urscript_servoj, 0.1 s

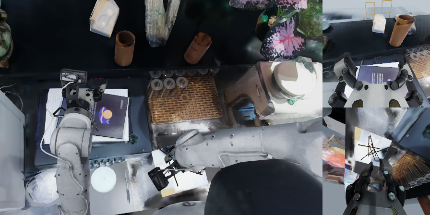R joints 56 -87 -49 -121 5 -22 32, 268 -52 173, 0 2 -100, 89 45 2, 18. L joints 72 -84 -92 -116 76 -5 -52, 561 236 295, 95 -16 -27, -16 -99 2, 120. Camera 163 188 1072, 33 -23 -92, -13 -97 20
servoj([0.9776, -1.5191, -0.8574, -2.1201, 0.0918, -0.3856, 0.5560]) # right
rq_move(216) # right
servoj([1.2529, -1.4625, -1.6067, -2.0332, 1.3231, -0.0954, -0.9163]) # left
rq_move(0) # left

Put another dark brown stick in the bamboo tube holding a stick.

servoj([0.8662, -1.6621, -0.8247, -2.1301, 0.0186, -0.2785, 0.5944]) # right
rq_move(214) # right
